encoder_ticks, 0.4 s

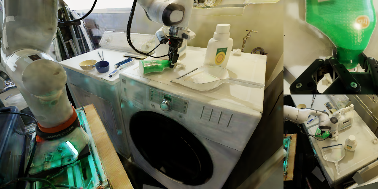R joints 21 23 -13 -104 17 124 26, 621 131 108, -7 14 -99, 46 88 10, 45. Camera 100 -475 441, 37 73 -57, 87 -49 -7
2282,2314,1901,870,2236,3461,2340,45

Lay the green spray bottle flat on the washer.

2283,2311,1901,865,2234,3459,2341,13
